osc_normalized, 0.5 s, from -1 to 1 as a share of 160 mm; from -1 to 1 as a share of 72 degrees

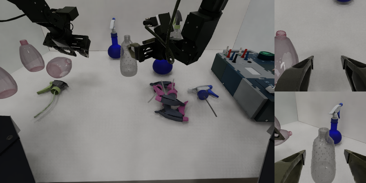R 382 -4 142, 78 61 -11, 62 -79 1, 67. L 403 222 94, 62 -10 -78, -19 -98 -3, 46. Camera -116 -8 310, 80 1 -60, 1 -100 -1

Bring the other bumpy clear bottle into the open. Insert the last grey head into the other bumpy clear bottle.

[0.000, 0.000, 0.000, 0.000, 0.000, 0.000, -1.00, -0.269, 0.152, -0.034, 0.025, 0.179, 0.038, -0.34]
